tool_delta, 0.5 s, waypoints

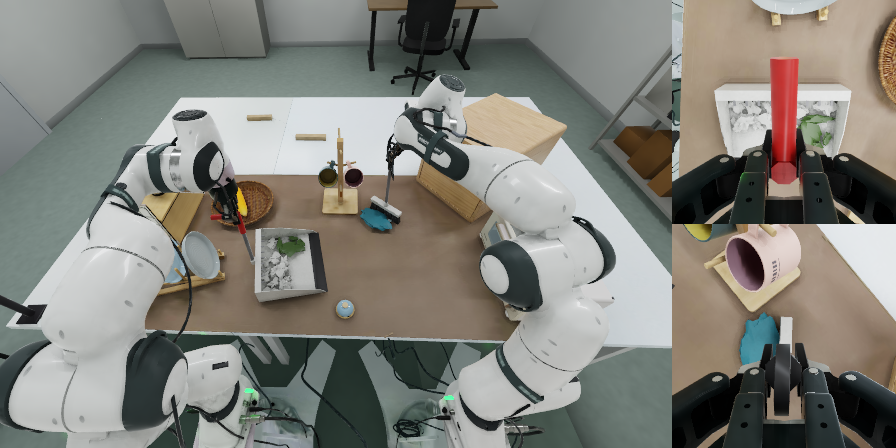R 184 638 815, -28 91 32, 66 -6 75, 20. L -317 654 554, -1 100 1, -17 -1 99, 20. Camera 965, -1 78 63, 100 2 0

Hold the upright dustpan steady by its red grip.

R518330503489498539481 L482509503502499498481
